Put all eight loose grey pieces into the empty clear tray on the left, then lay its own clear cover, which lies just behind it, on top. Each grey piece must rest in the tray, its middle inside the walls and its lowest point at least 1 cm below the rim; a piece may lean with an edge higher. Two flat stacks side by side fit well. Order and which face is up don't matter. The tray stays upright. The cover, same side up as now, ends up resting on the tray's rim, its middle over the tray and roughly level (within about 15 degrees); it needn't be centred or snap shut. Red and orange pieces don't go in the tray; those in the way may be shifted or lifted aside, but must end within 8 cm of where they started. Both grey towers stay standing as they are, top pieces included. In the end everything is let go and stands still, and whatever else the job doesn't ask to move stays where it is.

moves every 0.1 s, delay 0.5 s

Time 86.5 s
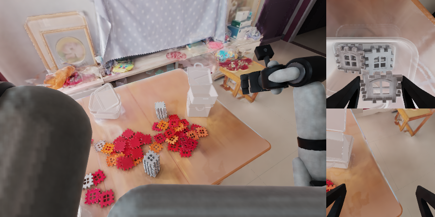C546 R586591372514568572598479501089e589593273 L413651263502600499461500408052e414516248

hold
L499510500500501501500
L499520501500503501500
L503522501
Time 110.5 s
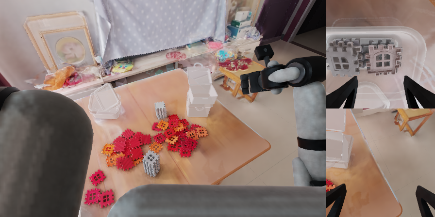C546 R586591372514568572598479501089e589593273 L409652264501600499461500408060e413519250

L502499498
hold
hold
hold
hold
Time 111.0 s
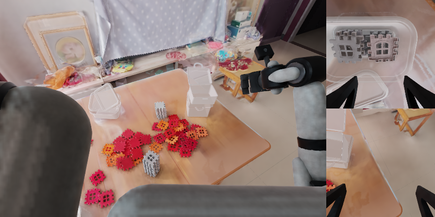C546 R586591372514568572598479501089e589593273 L408647265500600500461500408060e415513247

L494500513500496500472
L488501525500492500472
L482501537502491501486
L482500535501492500500
L484501533501492500500
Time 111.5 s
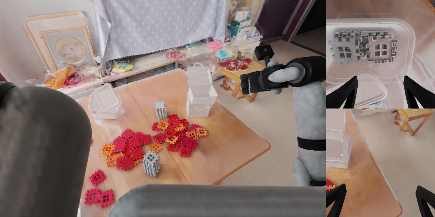C546 R586591372514568572598479501089e589593273 L408647264500600499461499408060e414514248

L483500535501491501500
L484500534501491500500
L484500535501492500500
L484500533501492500500
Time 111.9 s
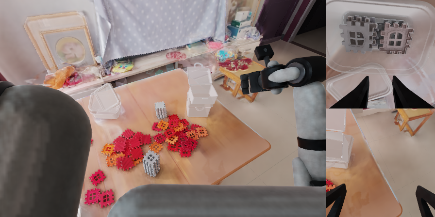C546 R586591372514568572598479501089e589593273 L403648274501600498471499404030e413516249

L486500534501491500500
L484499534501491500500
L485498534501492500500
L491498522501495500500
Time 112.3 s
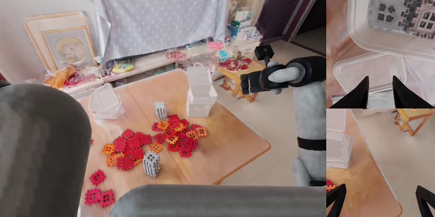C546 R586591372514568572598479501089e589593273 L397649287500600498483498401031e412521252

L493500519501495500500
L491500519500494500500
L489498523501494500500
L494500513501496500500
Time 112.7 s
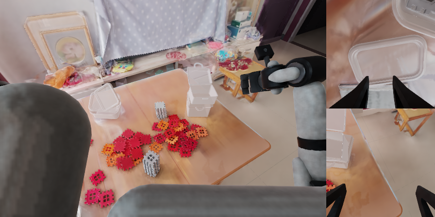C546 R586591372514568572598479501089e589593273 L391649298500600499494499400031e411525255

L495504508
L497507508501498500500
L496507507
L498507505500498500500
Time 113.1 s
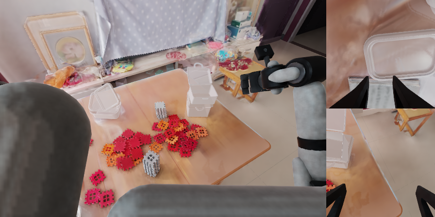C546 R586591372514568572598479501089e589593273 L388648307501600499502499400031e411529258

L497506505
L497506506
L496506505500498500500
L496504503
